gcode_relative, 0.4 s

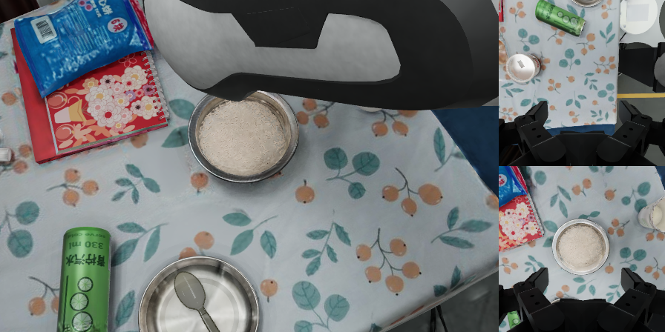R 466 -167 196, 0 0 -100, -45 -89 0, 85. L 323 254 298, -4 1 -100, -100 2 4, 85. Camera 152 3 782, 34 -18 -92, -45 -89 1

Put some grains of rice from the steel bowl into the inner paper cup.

M2
